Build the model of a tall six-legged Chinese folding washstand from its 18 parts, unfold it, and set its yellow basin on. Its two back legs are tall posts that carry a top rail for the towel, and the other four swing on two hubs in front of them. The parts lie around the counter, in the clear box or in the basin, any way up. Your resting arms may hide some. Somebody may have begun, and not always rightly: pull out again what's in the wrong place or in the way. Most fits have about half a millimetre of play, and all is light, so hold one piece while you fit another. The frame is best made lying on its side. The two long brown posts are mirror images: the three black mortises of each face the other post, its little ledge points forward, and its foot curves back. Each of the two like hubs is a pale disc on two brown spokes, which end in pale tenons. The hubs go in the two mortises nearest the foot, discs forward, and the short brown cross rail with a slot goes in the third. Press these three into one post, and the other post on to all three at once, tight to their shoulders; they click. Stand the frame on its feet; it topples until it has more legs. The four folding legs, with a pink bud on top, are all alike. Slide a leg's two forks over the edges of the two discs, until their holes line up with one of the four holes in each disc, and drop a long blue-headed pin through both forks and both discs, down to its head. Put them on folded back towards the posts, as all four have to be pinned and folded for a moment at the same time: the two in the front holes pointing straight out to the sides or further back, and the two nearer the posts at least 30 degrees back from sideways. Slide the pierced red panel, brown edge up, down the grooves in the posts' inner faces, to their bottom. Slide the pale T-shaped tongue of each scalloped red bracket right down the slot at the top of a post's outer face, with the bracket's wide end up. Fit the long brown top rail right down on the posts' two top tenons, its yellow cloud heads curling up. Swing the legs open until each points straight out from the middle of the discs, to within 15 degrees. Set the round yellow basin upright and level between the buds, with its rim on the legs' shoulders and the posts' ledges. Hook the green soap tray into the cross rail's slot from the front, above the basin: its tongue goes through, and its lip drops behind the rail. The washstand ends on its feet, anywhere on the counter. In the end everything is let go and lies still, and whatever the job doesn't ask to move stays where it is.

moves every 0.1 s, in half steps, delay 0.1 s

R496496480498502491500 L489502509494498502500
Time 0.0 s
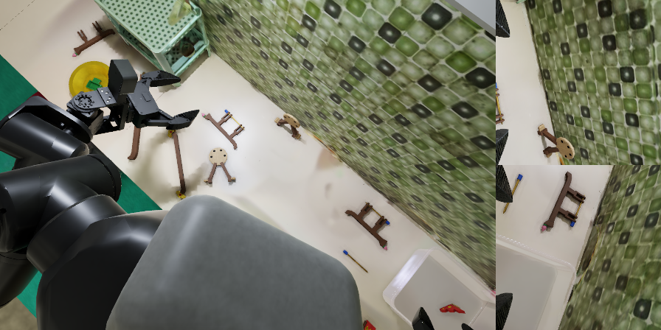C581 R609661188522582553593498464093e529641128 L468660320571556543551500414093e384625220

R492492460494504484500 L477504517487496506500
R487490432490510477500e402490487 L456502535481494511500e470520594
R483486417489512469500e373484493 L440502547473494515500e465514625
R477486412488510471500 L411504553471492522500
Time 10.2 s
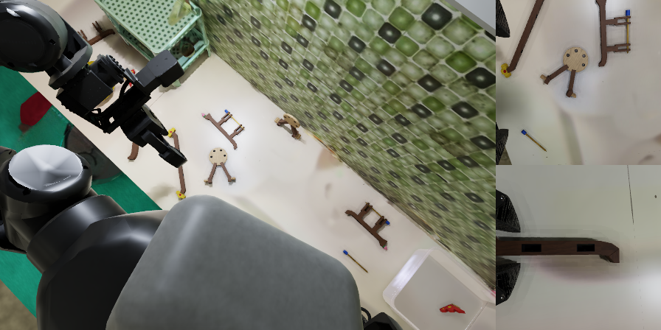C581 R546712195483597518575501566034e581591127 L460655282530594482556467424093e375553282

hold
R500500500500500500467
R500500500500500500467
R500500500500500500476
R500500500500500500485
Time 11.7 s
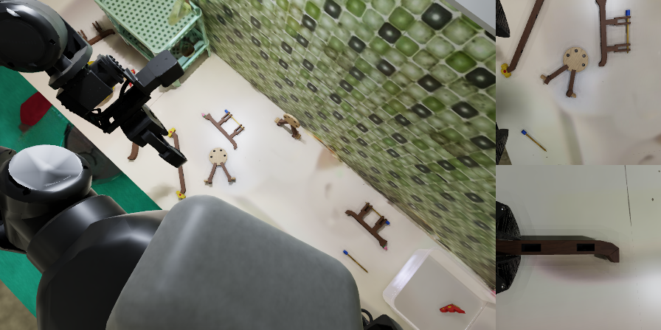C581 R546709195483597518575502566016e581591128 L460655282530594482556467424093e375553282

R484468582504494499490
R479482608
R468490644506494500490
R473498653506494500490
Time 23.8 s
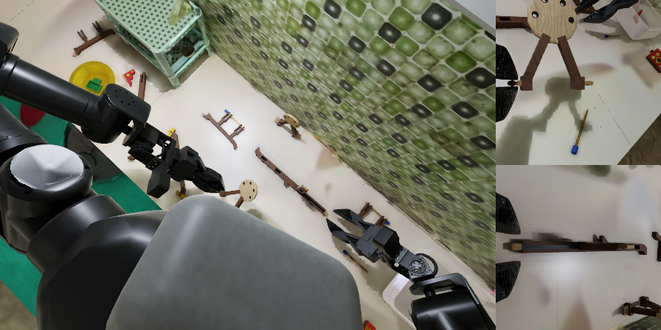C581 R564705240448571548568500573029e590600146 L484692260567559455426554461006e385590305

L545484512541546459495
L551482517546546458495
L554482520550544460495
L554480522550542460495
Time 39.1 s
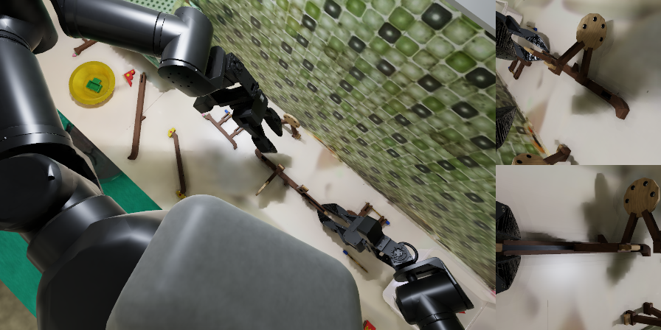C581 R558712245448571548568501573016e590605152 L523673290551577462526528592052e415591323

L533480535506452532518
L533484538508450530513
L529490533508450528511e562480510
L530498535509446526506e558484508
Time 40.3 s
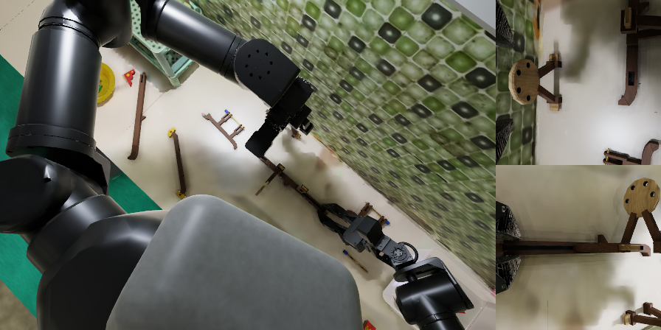C581 R558712245448571548568501573016e590605152 L532682311516597519425500566075e444594326

L505496496
L506496495
L506496495
L506496495
L506494495
L506494495
L505496496
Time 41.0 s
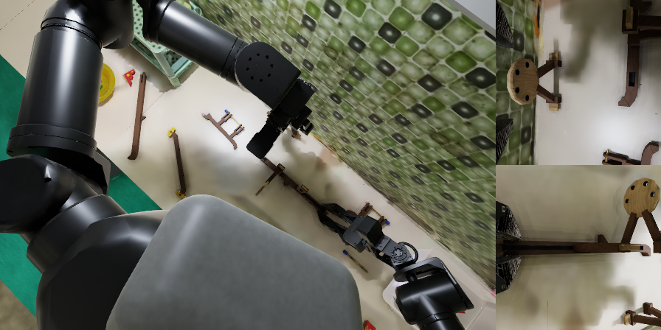C581 R558712245448571548568501573016e590605152 L533683311516597520424499565075e445594326

L505496496
L505496496
L505496496
L505496496
L507506499
L508518503
L506534510502498499500
L505544512
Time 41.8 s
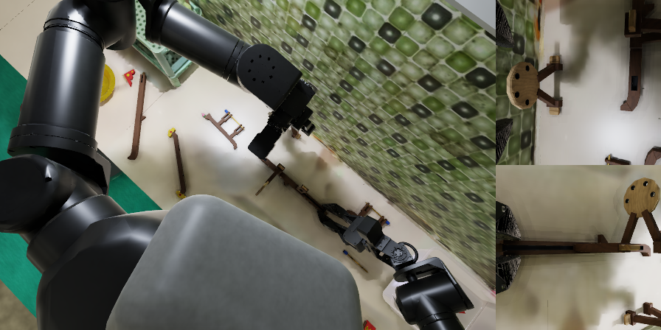C581 R558712245448571548568501573016e590605152 L534685311517596520424500565075e446595326

L502544509
L502538509
L501528507
L501520504
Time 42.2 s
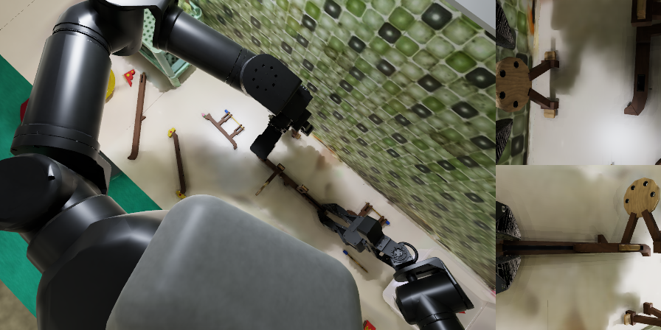C581 R558712245448571548568501573016e590605152 L535692312518596520424500565075e448598325

L500510503
L498504501
hold
hold
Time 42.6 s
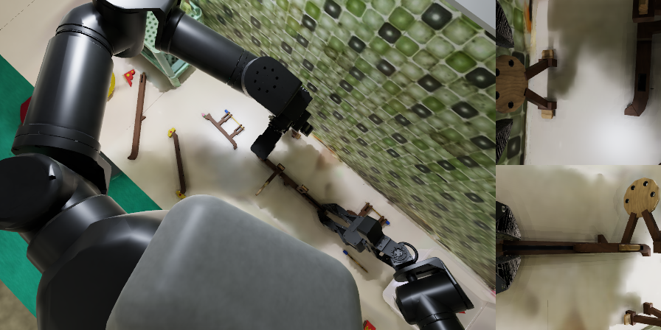C581 R558712245448571548568501573016e590605152 L535694313517596520424500564075e448599325

L498500501501500502460
L498500501501500502460
L501500502500500500460
L501500502500498500460
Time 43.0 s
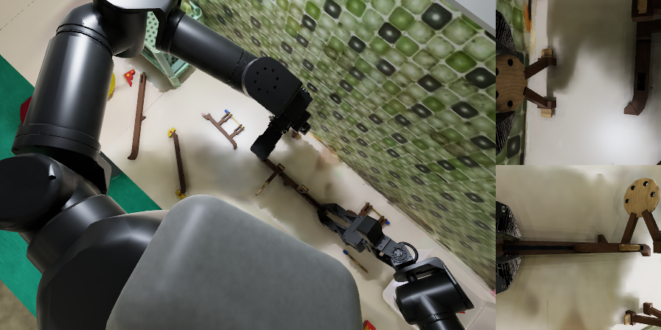C581 R558712245448571548568501573016e590605152 L535694313517596520424500565060e448599325

L501500502500498500460
L501500502500500500460
hold
hold
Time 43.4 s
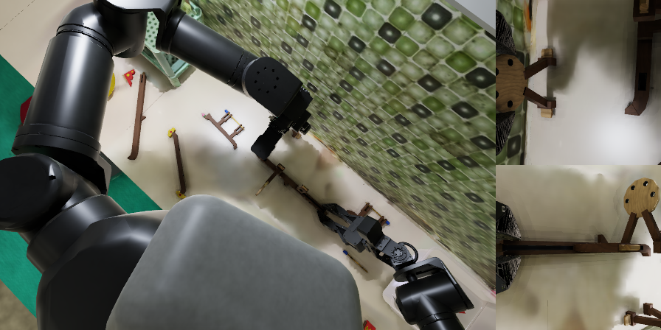C581 R558712245448571548568501573016e590605152 L535694313517596521423500564060e449599325

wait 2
L500490500
L500480500
L500470497500494500490
L502464493499488498490
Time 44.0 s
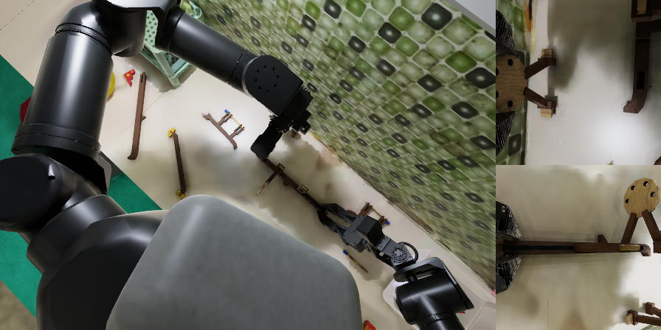C581 R558712245448571548568501573016e590605152 L535692313516597521423499564060e448598325

L501470480499474498490
L498478473499462498490
L496498459497458500490
L496510456497456500490
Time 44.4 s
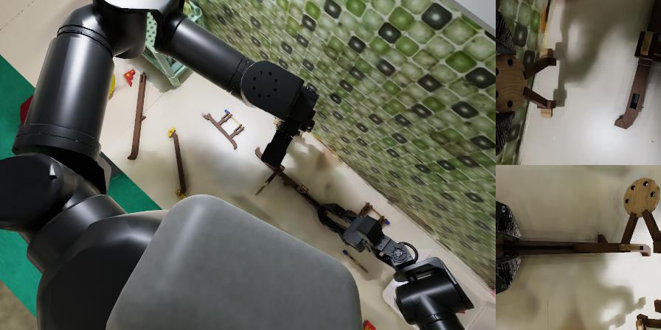C581 R558712245448571548568501573016e590605152 L534688310511597524411499545060e449600324

L497512460497466500490
L498508467499476498490
L500502484500488500490
L501500489e510496499
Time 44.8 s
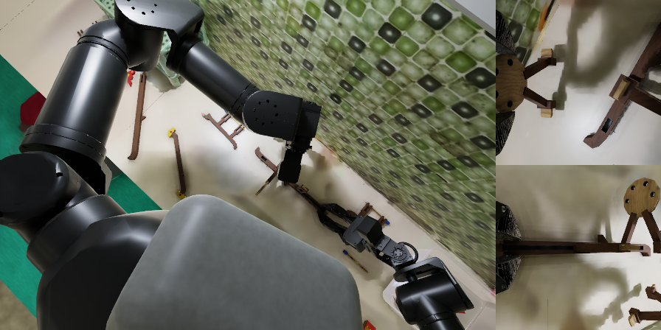C581 R558712245448571548568501573016e590605152 L533690305506597525403500523060e453606322

L502498496e504492502
hold
hold
hold
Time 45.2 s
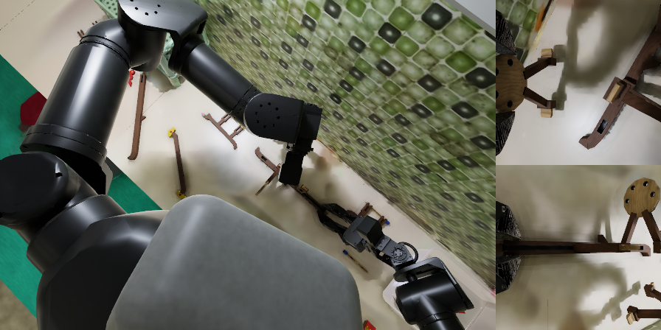C581 R558712245448571548568501573016e590605152 L533690304505597525403499523060e454606322

L500504500
L500512500
L499520498
L499526498
L499522498
L497514500
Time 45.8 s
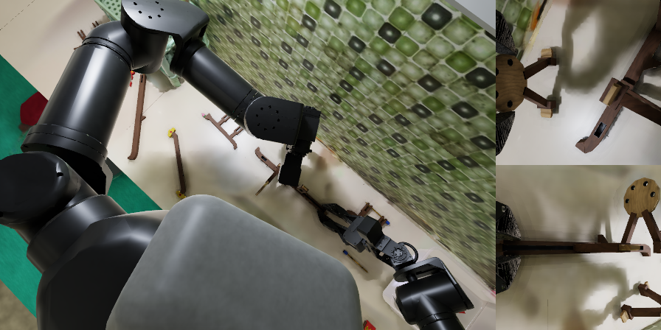C581 R558712245448571548568501573016e590605152 L534693304505597525403500523060e455607321

L498508501
L498504501
hold
hold
L498502501500498500525
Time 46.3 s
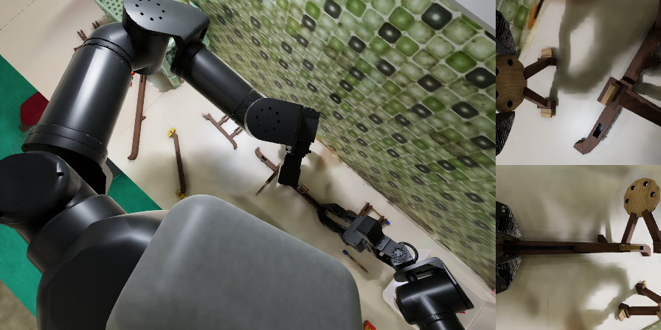C581 R558712245448571548568501573016e590605152 L533694304505597525403500523060e455607321

L498502501500498500525
L500502500500500500523
L500502500500500500511
hold
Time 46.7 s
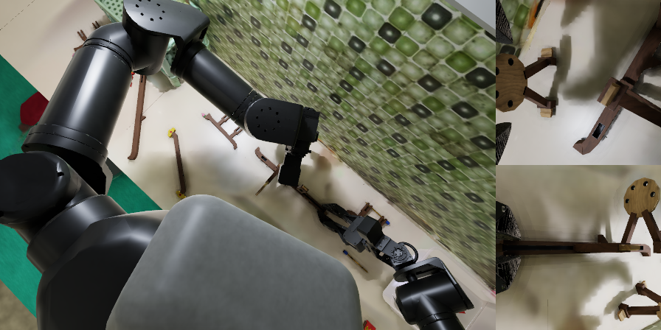C581 R558712245448571548568501573016e590605152 L533694304505597525403500523083e455607321

hold
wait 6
L500490497
L499480496
L501464492
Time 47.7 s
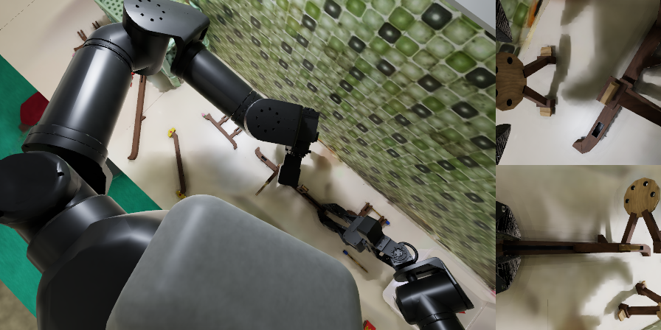C581 R558712245448571548568501573016e590605152 L533694303505597525403499522084e455607321

L501450492
L499446490498496494500
L496446490498492491500
L492458494493482482492e468480512
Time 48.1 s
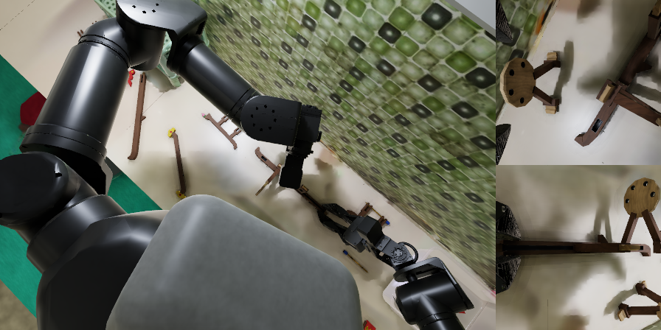C581 R558712245448571548568501573016e590605152 L532686301506597524402501520084e453605322

L492468497488476474492e449490512
L478484505481464469483
L476494505473456463486
L471498506469454461482
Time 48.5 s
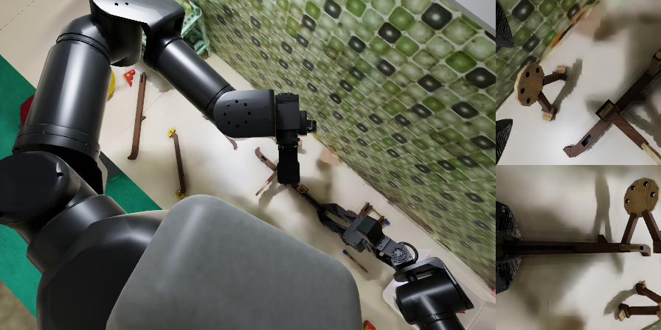C581 R558712245448571548568501573016e590605152 L531680301522596517403523498072e442605323

L471498506467454462487
L471498506461454465484
L474498507460456466488
L476494515460456466485
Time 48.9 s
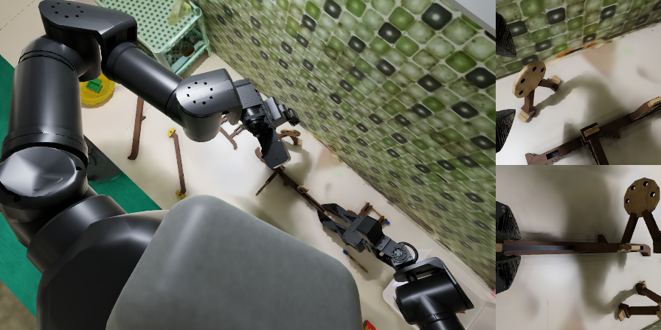C581 R558712245448571548568501573016e590605152 L527681302544590503419542459054e420610319

L475494514457458468490
L473502521455458470492
L474514525454460471500
L470550526451462477500
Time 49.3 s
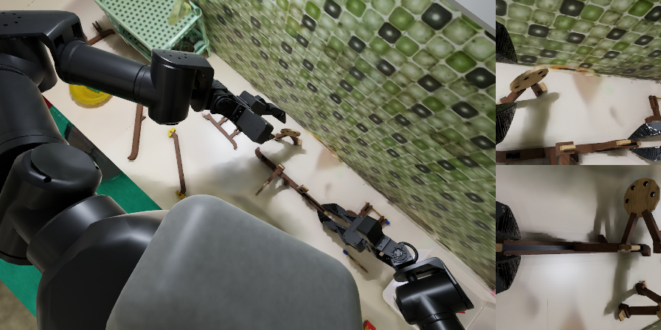C581 R558712245448571548568501573016e590605152 L523680302566575491446539425041e401608312

L468576525449466478500
L466600519450470482500
L468612515450474485500
L476594505461482489500e521550490
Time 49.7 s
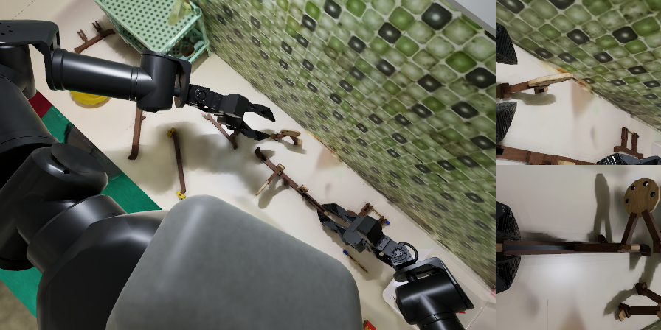C581 R558712245448571548568501573016e590605152 L520693306580557483470515406040e395608308

L481574506472488492500e524538498
L491536505486494496500
L497514503
L504496502
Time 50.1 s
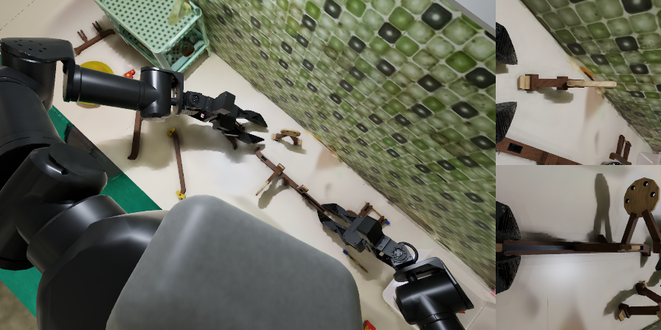C581 R558712245448571548568501573016e590605152 L516706306584550481478499402040e398616306

L504496502
L504496502
L504496502
L504496502
L503496503
L501496502
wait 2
L511504498
L520508496
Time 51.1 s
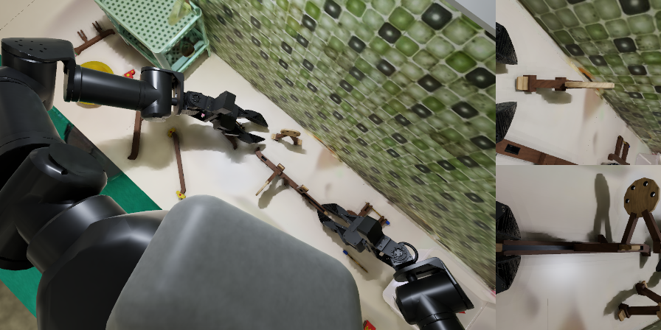C581 R558712245448571548568501573016e590605152 L517706307584550481478499402040e399616306

L532516491500502500500
L538520491
L536520490
L532518491
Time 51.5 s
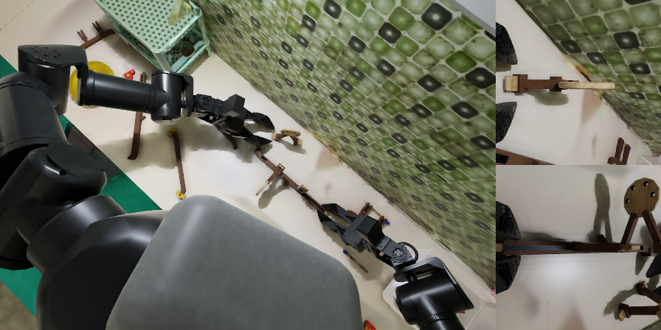C581 R558712245448571548568501573016e590605152 L523709305584550480478499403040e403621306

L522514495
L516508497
L506506500
hold
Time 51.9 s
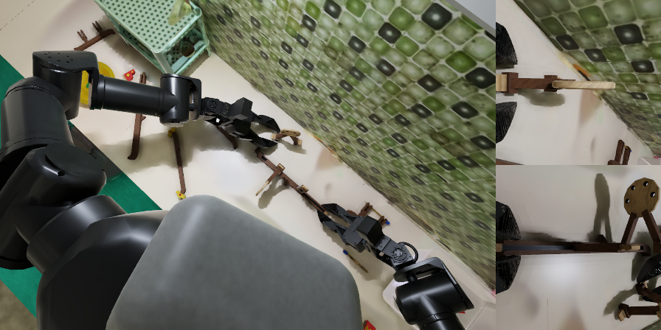C581 R558712245448571548568501573016e590605152 L527711304584550480477499403040e406624306

Le505494506
Le504494507
hold
hold
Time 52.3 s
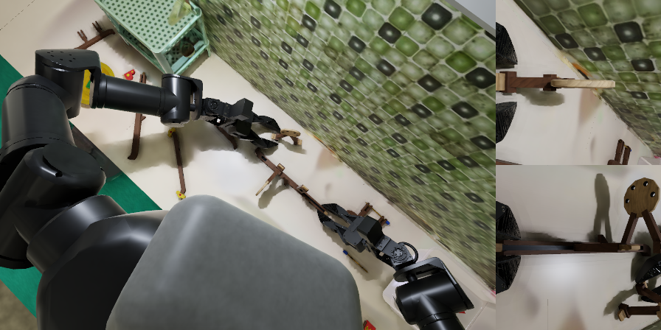C581 R558712245448571548568501573016e590605152 L528711304584550480477499403040e407624306

hold
hold
hold
hold
L500500500500500500460
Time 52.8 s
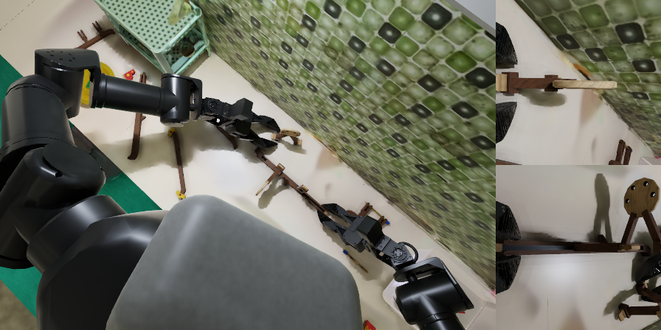C581 R558712245448571548568501573016e590605152 L527711304584550480477499403040e407624306

L500500500500500500460
L500500500500500500470
L500500500500500500478
L500500500500500500478
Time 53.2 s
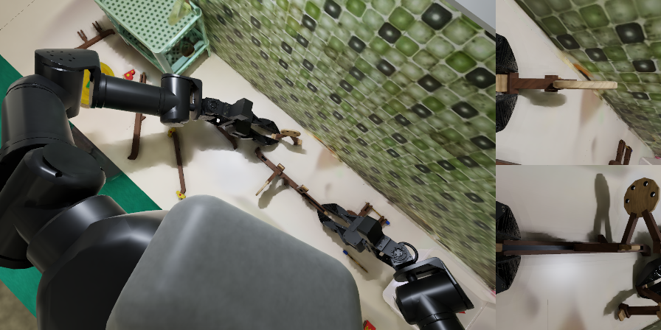C581 R558712245448571548568501573016e590605152 L527711304584550480477499403023e406623306

L500500500500500500478
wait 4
L500488500
L500476500
L502448496507504499490
L502428496513506500490
L502396493524510500490
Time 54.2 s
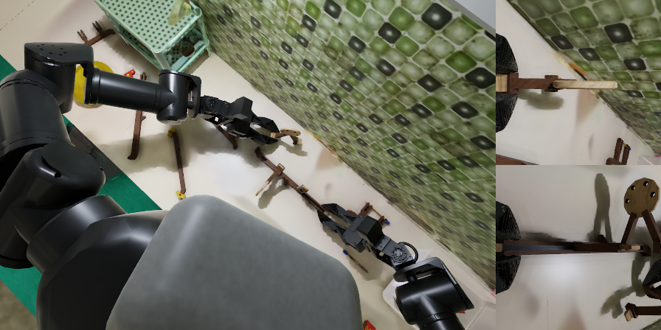C581 R558712245448571548568501573016e590605152 L526706304584551481476502403023e404619308

L499380490534514502490
L500374484545522503490
L496382483552526505490
L496406480556530507490
